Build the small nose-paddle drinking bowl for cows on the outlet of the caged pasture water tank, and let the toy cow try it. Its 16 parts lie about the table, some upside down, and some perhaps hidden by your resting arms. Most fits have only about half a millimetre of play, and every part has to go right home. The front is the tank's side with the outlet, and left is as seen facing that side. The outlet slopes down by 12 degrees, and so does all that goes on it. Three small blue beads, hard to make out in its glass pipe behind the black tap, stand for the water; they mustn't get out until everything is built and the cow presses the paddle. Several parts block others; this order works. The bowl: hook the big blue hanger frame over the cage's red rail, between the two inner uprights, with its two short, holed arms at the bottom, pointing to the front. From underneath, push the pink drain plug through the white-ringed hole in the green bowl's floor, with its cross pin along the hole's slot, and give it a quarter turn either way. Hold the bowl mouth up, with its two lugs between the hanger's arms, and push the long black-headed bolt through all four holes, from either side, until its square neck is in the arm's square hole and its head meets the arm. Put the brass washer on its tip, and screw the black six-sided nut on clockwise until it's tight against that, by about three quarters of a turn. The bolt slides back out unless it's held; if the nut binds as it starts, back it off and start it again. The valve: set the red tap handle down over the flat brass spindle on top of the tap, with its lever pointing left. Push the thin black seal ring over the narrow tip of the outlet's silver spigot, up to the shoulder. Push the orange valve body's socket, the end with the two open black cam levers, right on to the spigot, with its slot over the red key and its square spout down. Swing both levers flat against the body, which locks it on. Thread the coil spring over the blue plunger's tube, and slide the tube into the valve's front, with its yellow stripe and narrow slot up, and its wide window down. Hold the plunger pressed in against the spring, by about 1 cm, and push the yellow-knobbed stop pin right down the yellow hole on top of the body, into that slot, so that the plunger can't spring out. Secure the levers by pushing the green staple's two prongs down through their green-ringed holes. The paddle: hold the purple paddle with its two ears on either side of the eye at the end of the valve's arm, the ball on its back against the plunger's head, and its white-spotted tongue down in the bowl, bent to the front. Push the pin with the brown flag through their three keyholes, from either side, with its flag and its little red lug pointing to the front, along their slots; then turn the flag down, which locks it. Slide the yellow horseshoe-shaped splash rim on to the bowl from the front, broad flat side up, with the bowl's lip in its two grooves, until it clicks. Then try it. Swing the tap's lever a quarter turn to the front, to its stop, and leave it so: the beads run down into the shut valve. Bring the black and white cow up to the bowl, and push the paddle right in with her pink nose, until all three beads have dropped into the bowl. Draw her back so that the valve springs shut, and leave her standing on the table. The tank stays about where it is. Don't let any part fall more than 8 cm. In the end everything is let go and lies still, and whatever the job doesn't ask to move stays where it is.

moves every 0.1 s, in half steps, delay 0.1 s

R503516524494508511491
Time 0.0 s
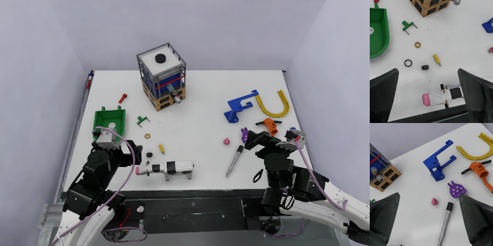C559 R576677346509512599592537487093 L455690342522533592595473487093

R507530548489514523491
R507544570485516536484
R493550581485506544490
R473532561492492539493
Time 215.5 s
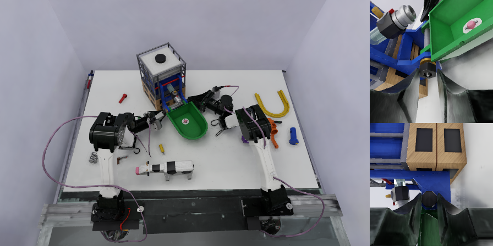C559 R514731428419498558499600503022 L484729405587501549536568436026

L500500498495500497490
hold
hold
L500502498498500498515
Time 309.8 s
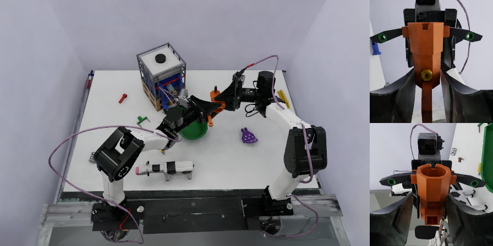C559 R537680386402510517512599508049 L541681381582485556487401494036

L500492500
R512502499 L500492500
R524502499 L500492500
R538500496 L500492500
R545498490 L500492500
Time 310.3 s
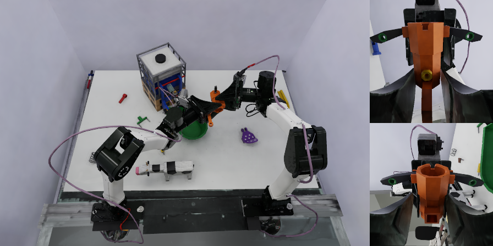C559 R540680387402510519512599508049 L541681381582486556487401494036

R539494483 L500492500
R531488481502494500500 L500492500
R524486480502492502500 L500492500
R521482483504492501500 L500492500
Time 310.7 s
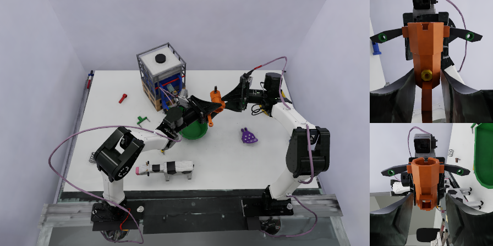C559 R545682386403512520513599506049 L541681381582486556487401494036

R521480485504492501500 L500492500
R521478485504494501500 L500492500
R521478485503494503500 L500492500
R517484484501494504500 L500492500
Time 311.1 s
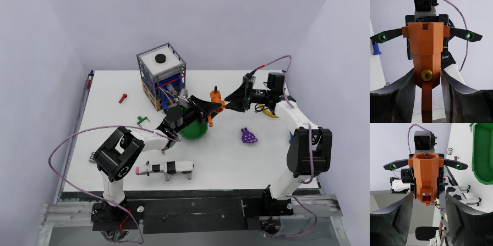C559 R548681386403512520514599507049 L541681381582486556487401494036

R511482485503492503500 L500492500
R504480489503492503500 L500494500
R502478489505492503500 L500496500
R502482491503494503500
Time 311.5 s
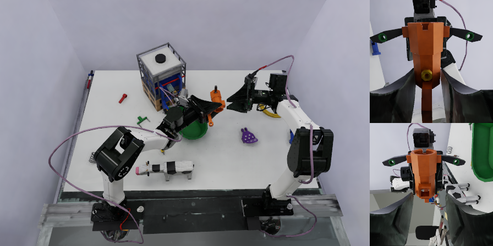C559 R549681385403512519514599507049 L541681381582485556487401493036

R502484491501494504500
R501486494501496504500
R502490498
R502496498
